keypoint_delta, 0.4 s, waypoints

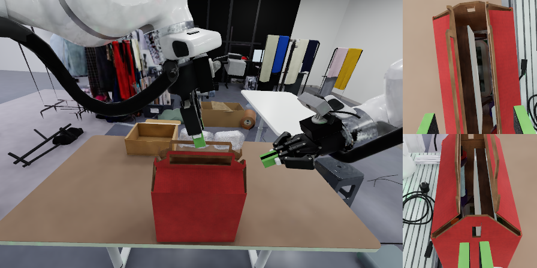R 182 263 350, -87 50 -2, -2 0 100, 11. L 7 202 352, 29 96 2, 2 1 -100, 70. Camera 532, 3 49 87, 100 -6 0

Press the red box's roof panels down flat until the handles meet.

R499503503500498496500498505 L507497498494501493494503503
